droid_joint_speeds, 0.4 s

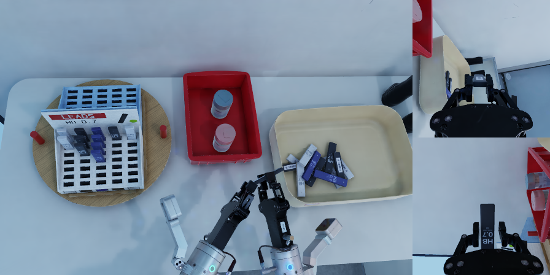R joints 4 14 -50 -102 108 -39 12, 467 2 174, 97 19 16, 12 18 -98, 29. L joints -42 54 82 -119 -130 -33 -8, 449 47 183, 83 -56 -1, -13 -20 97, 19. Camera 300 203 868, 35 -10 -93, -3 -99 10

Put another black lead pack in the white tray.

[0.00, 0.00, 0.00, 0.00, 0.01, 0.00, 0.00, 0.56, 0.00, 0.00, 0.00, 0.00, 0.00, 0.00, 0.00, 0.87]
